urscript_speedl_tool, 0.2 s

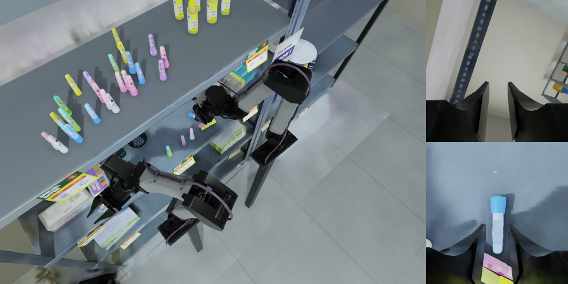R -67 938 655, -76 55 36, 43 0 90, 28. L -369 816 188, -69 56 -46, 71 38 -59, 24. Camera 967, 0 87 49, 100 0 0

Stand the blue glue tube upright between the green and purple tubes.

speedl(in_tool([-0.013, -0.001, 0.008, 0.00, 0.00, 0.00]), a=5) # right
rq_move(171) # right
speedl(in_tool([0.000, 0.000, 0.000, 0.00, 0.00, 0.00]), a=5) # left
rq_move(187) # left
